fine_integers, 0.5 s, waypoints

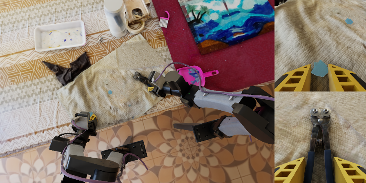R 292 7 16, 49 54 -68, 74 -67 0, 41. L 217 346 15, 77 -32 -56, -35 -94 5, 22. Camera 129 131 802, 18 -5 -98, -26 -97 0
29210,735,1624,-23892,-10672,-10455,4090,21729,34583,1494,25662,-4285,13523,2241

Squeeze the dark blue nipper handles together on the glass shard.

28382,-1046,4935,-20681,-14544,-8798,3491,22572,31997,5147,26705,-2750,5195,1702
